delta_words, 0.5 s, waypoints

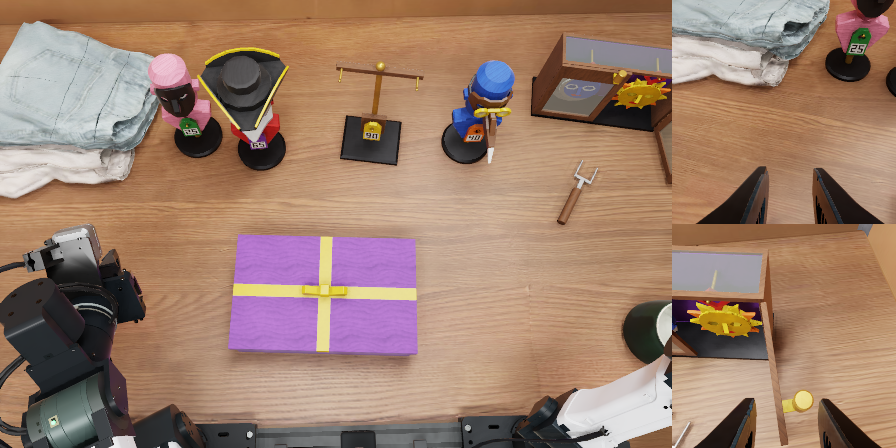R 571 694 391, 9 66 75, 99 -1 -12, 29. L -293 694 193, -17 57 80, 98 -1 21, 22. Camera 899, 0 94 33, 100 0 0

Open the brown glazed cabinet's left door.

R left 141 up 9 away 46 tipnear 1 cw 5 tipleft 1 open 1 L right 0 tipaway 0
